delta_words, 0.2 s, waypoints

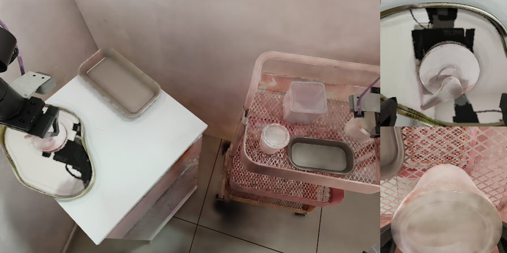R 511 685 312, 3 100 0, 17 -1 99, 86. L -340 533 232, 0 100 -1, 96 0 -28, 89. Camera 607, 0 92 40, 100 1 0

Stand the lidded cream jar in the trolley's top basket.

R left 2 down 2 near 3 tipleft 1 open 3 L right 2 down 2 away 1 tipaway 0 open 1
